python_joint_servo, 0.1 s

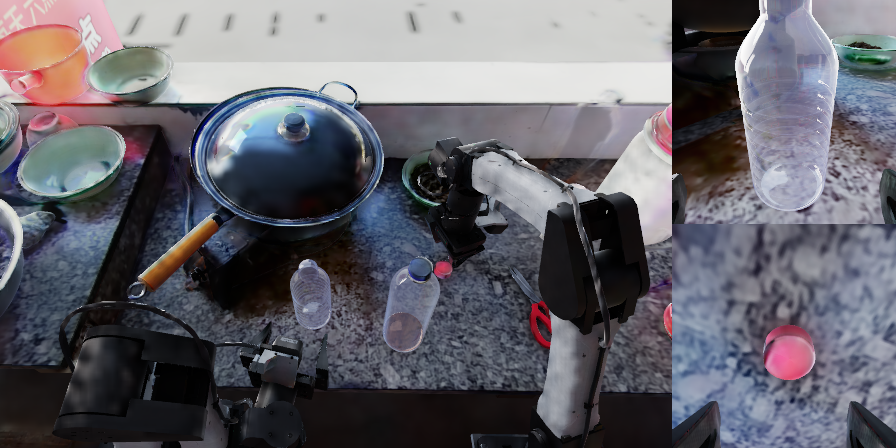R joints 17 116 92 -67 0 86, 363 -197 77, -1 -1 -100, -93 -37 1, 62. L joints -87 103 7 74 -75 -20, 173 93 89, 98 -20 -9, -20 -98 -1, 97. Camera -116 9 791, 60 2 -80, 2 -100 -1
right.servo_j([0.303, 2.023, 1.610, -1.171, 0.005, 1.495])
right.gripper.move(0.062)
left.servo_j([-1.524, 1.792, 0.129, 1.289, -1.307, -0.351])
left.gripper.move(0.097)

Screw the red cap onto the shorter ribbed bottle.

right.servo_j([0.299, 2.023, 1.596, -1.154, -0.003, 1.491])
right.gripper.move(0.056)
left.servo_j([-1.484, 1.827, 0.162, 1.318, -1.293, -0.332])
left.gripper.move(0.098)
